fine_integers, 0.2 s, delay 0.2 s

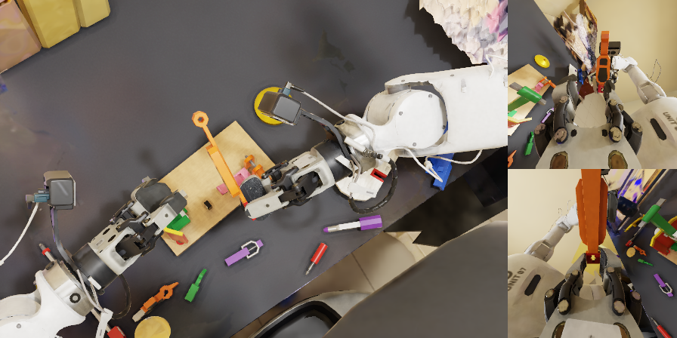R 331 -31 286, 8 100 -1, 50 -5 -86, 24. L 396 49 301, 18 -98 -5, -51 -13 85, 44. Camera 208 46 1001, 22 -15 -96, -56 -83 0
33080,-3076,28609,-15583,-3565,-4705,2416,39628,4868,30077,16185,-3067,5694,4412

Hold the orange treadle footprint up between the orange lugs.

33090,-3048,28759,-15530,-3541,-4735,0,39195,3256,30847,15270,-2806,5479,4558
